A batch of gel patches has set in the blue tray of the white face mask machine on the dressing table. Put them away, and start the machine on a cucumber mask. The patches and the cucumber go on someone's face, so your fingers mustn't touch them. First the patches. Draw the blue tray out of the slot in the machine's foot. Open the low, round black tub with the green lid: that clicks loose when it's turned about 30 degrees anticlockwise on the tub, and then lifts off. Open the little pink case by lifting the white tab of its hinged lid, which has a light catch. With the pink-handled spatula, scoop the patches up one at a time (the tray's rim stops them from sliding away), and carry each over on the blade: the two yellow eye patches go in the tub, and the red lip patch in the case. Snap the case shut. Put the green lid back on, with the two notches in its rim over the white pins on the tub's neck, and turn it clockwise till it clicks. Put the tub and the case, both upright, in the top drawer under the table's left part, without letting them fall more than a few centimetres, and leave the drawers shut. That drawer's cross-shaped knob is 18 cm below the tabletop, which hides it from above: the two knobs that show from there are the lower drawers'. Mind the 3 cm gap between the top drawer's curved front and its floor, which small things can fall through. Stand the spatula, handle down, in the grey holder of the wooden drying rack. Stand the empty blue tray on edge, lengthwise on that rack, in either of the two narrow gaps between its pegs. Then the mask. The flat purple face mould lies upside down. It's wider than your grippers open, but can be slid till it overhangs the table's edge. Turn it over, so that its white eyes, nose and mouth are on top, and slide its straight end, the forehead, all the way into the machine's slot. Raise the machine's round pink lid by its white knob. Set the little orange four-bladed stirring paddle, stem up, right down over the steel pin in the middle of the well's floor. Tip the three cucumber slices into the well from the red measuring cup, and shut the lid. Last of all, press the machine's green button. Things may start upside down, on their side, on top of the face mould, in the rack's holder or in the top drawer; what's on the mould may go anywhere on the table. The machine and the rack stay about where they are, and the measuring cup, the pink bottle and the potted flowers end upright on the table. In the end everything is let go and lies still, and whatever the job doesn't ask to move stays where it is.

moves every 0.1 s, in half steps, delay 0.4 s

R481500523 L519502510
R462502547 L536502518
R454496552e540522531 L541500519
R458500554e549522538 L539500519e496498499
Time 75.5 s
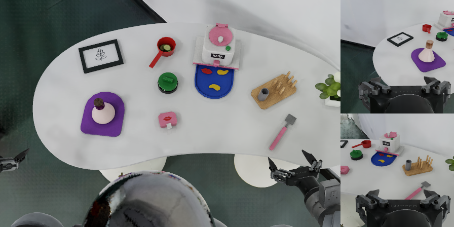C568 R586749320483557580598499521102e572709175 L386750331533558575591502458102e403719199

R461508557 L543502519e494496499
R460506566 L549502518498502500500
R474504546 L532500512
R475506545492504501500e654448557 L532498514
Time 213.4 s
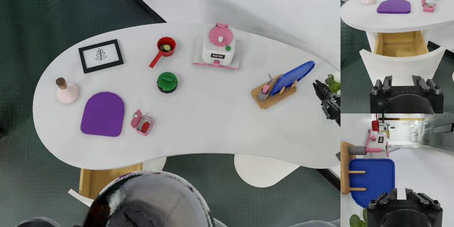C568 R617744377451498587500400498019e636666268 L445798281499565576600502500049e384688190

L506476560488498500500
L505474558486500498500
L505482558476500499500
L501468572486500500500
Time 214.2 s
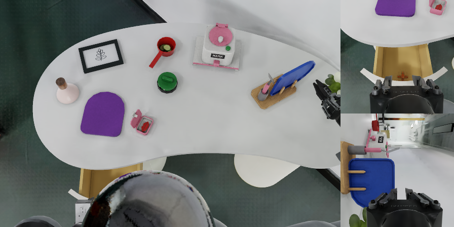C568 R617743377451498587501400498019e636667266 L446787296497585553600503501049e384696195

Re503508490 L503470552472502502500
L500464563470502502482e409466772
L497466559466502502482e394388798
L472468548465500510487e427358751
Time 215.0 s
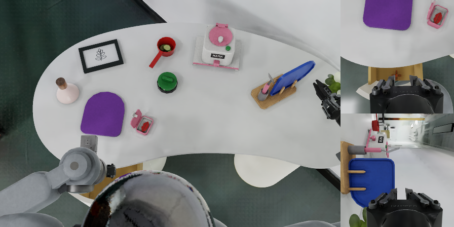C568 R617743377451498587501400498019e636668265 L450777313501598518600499500034e369706255

L502540471504502499500
L499562492508500501500
L496552486
L499552492502500500500e502504502
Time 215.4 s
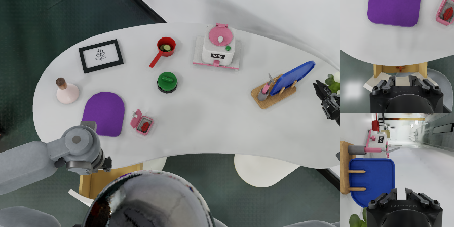C568 R617743377451498587501400498019e636668265 L447777311498600506600502501033e364691274

L500564500508500499500e504508499
L495552493
L499554490502500502500
L502564498506500499500
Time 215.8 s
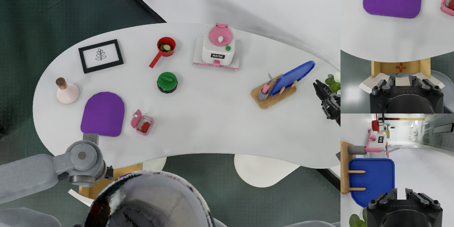C568 R617743377451498587501400498019e636668265 L447786309498599510600502501033e364693271

Re501508492 L498556488
Re501508492 L495556493
L500566498
L497556490
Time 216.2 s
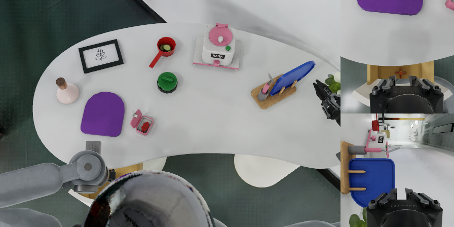C568 R617743377451498587501400498019e636668265 L448797310498599516600502501033e365695271

L495550493
L499552496
L497554490
L495534495
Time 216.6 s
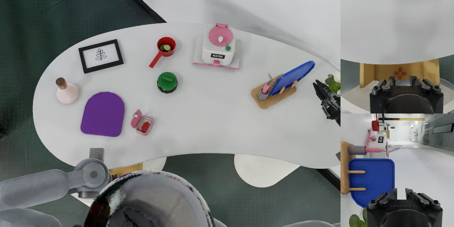C568 R617743377451498587501400498019e636668264 L448808309498599516600502501033e367700270

L498528496e509518491
L499528496e509518489
L499528494
L500522498
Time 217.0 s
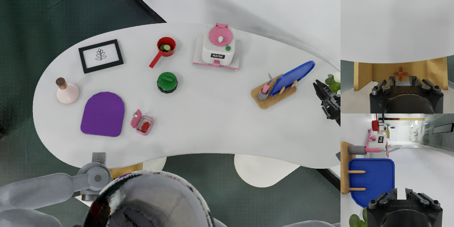C568 R617743377451498587501400498019e636668263 L448817309498599516600502501033e369704270

L499518496
L499516494
L499514494
L499514496
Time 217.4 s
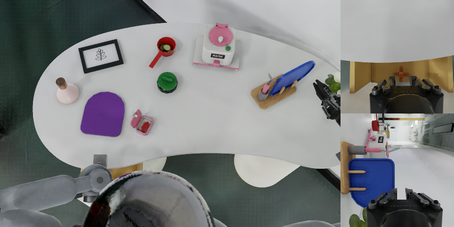C568 R617743377451498587501400498019e636668263 L448822309498599516600502501033e371707269

L499514496
L499512496
L501508494
L499504496
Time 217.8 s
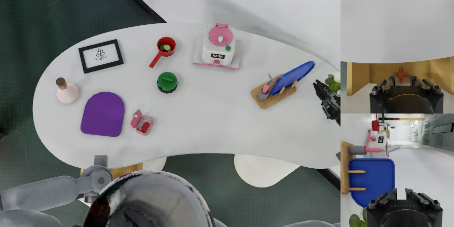C568 R617743377451498587501400498019e636668263 L448825309498599516600502501033e372708269

L501502496
L501502496
L501502496
L499502496
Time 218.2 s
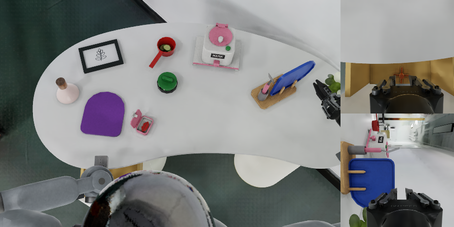C568 R617743377451498587501400498019e636668263 L448826309498599516600502501033e372708269

L499502496
L499502496
L499502496
L499502496
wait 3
L500516500
L500532498
L499540496
L499540496
L500532498
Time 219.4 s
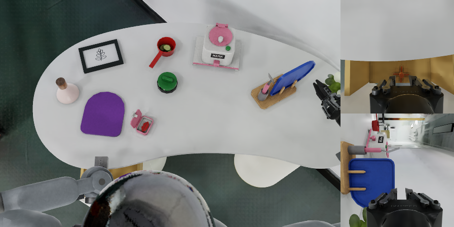C568 R617743377451498587501400498019e636668263 L448827308498599516600502501033e372709269

L498522498
L498518500
L500516502
L500510500
